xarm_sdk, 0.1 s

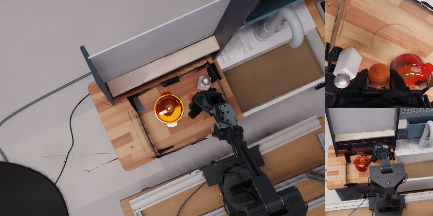R 264 31 79, 30 14 -94, -49 87 -2, 31. Camera 222 154 1029, 6 -3 -100, -37 -93 0
arm.set_servo_cartesian([264.1, 30.8, 78.8, -178.7, 19.3, -150.5])
arm.set_gripper_position(499)

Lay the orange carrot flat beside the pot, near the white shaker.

arm.set_servo_cartesian([258.7, 26.5, 41.4, -180.0, 17.7, -152.8])
arm.set_gripper_position(340)
